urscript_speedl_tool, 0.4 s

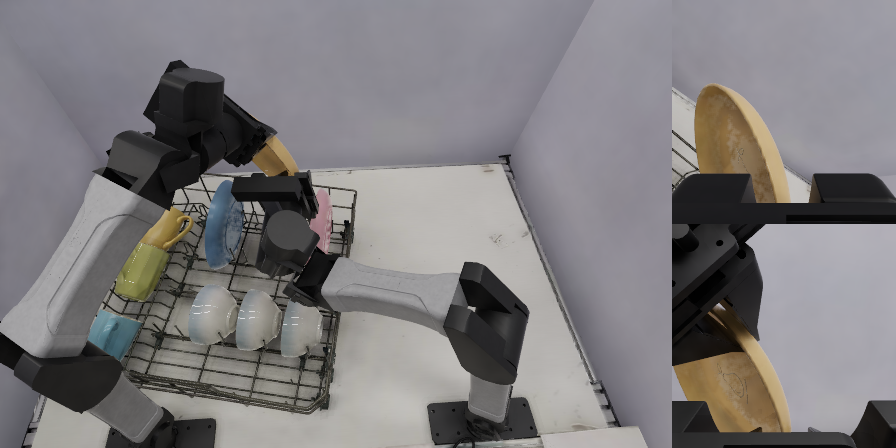R -71 529 471, 8 -13 99, 99 -13 -10, 40. L -111 451 494, 20 43 88, 63 -74 22, 9. Camera 844, 0 82 57, 100 0 0

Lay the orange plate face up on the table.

speedl(in_tool([0.000, 0.001, 0.001, 0.00, 0.00, 0.00]), a=5) # right
rq_move(126) # right
speedl(in_tool([0.000, 0.001, 0.000, 0.00, 0.00, 0.00]), a=5) # left
rq_move(255) # left
